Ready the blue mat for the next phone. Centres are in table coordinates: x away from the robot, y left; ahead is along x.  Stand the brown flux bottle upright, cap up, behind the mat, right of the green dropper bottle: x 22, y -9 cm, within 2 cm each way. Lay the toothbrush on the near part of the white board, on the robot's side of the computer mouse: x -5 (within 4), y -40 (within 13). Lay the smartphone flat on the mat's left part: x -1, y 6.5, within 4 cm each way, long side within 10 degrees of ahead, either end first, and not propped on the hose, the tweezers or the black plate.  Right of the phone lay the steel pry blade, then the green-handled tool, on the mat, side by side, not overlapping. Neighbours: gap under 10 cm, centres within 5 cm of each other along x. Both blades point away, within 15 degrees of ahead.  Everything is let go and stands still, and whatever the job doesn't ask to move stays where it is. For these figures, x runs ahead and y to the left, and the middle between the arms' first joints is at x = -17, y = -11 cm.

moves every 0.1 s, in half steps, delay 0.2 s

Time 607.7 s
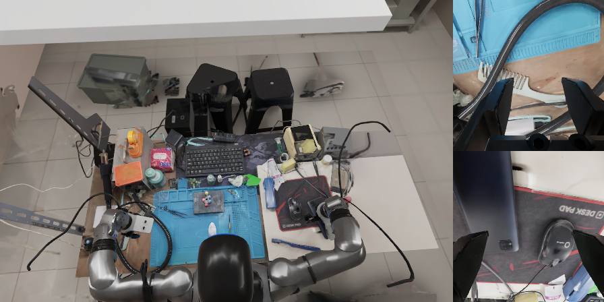C564 R584741296497600501405497469081e576669263 L419733283517598497486499401047e421673243

R542532498501500494500
R525526496501502494500
R519520495500504496500
R519510495500506496500
R521502495500506496500e496498507
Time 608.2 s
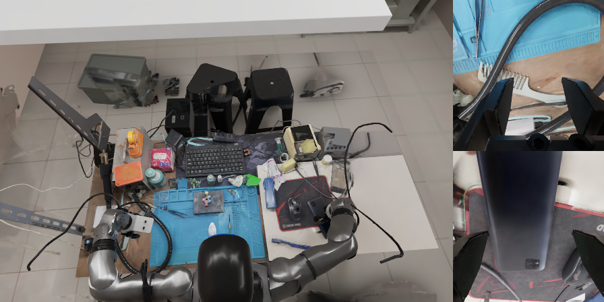C564 R593749296498600500407498464081e574675268 L419733283517598497486499401047e421673243

R519500495498504495500e496496507
R521498491499504493500
R521500487498504495500
R518498492500504496500
R520496493498504495500
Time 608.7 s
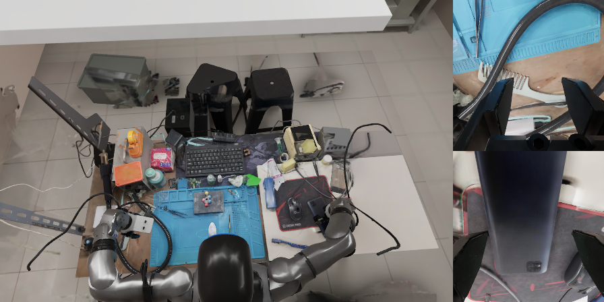C564 R593750297498600500407498464081e574676269 L419733283517598497486499401047e421673243

R520496493498504495500
R520496493498504495500
R519498495498504495500
R519498495498504495500
R517498494500504496500
